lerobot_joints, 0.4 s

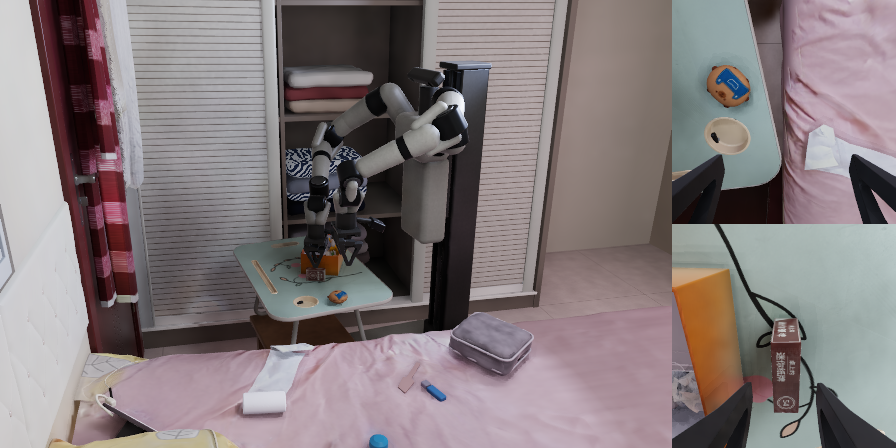R joints -51 32 -80 -102 -38 5 -69, 361 -9 65, 0 0 -100, 46 89 0, 40. L joints -80 59 -89 -96 -56 -55 -32, 356 238 183, 1 0 -100, 14 99 0, 79. Camera 927 1695 851, -33 -88 -34, -94 35 0
{"right_j1.pos": -51.2, "right_j2.pos": 31.5, "right_j3.pos": -80.1, "right_j4.pos": -101.8, "right_j5.pos": -37.8, "right_j6.pos": 5.0, "right_j7.pos": -69.4, "right_grip.pos": 44, "left_j1.pos": -79.9, "left_j2.pos": 58.8, "left_j3.pos": -89.2, "left_j4.pos": -95.6, "left_j5.pos": -56.2, "left_j6.pos": -55.0, "left_j7.pos": -31.7, "left_grip.pos": 88}

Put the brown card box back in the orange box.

{"right_j1.pos": -50.3, "right_j2.pos": 31.0, "right_j3.pos": -80.3, "right_j4.pos": -100.4, "right_j5.pos": -39.1, "right_j6.pos": 4.5, "right_j7.pos": -68.2, "right_grip.pos": 44, "left_j1.pos": -79.9, "left_j2.pos": 58.8, "left_j3.pos": -89.2, "left_j4.pos": -95.6, "left_j5.pos": -56.2, "left_j6.pos": -55.0, "left_j7.pos": -31.7, "left_grip.pos": 89}
